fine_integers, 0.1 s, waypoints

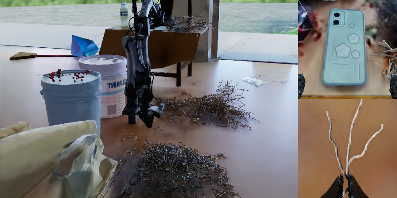R 131 -442 77, 22 -8 -97, -38 -93 -1, 9. L 52 552 501, 20 71 -67, 97 -22 5, 93. Camera 388 -2210 820, -14 94 -32, 99 14 -1
13065,-44159,7722,30282,-5975,3579,879,5174,55156,50095,-19462,-15851,-9074,9348

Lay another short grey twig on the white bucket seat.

13302,-43085,8295,30209,-5893,3804,356,5142,55120,50149,-19387,-15743,-9098,9400
